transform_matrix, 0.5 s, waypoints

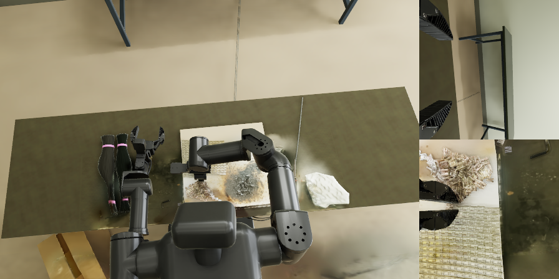R 322 10 49, 0 0 -100, 99 -11 0, 12. L 585 236 138, 95 -14 -28, -15 -99 -2, 105. Camera 54 -21 1411, 32 -2 -95, -11 -99 -2
right matrix: 0.109 0.994 0.003 0.322 0.994 -0.109 0.001 0.010 0.001 0.003 -1.000 0.049; gripper: 0.012
left matrix: 0.271 -0.148 0.951 0.585 -0.057 -0.989 -0.138 0.236 0.961 -0.017 -0.276 0.138; gripper: 0.105

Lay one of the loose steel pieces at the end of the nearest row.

right matrix: 0.108 0.994 0.006 0.323 0.994 -0.108 0.002 0.012 0.002 0.005 -1.000 0.042; gripper: 0.008
